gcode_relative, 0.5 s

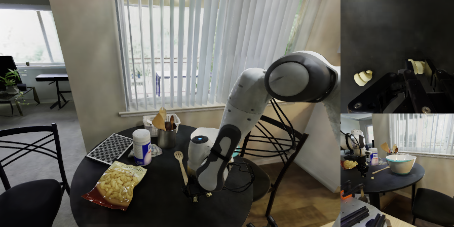R 404 239 24, -1 -2 -100, 10 99 -2, 22. Camera -89 521 736, 87 -26 -42, -28 -96 2

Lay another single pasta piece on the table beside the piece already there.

G91 G1 X-0.2 Y-0.4 Z0.0 A0.0 B0.0 C0.0 S3.4
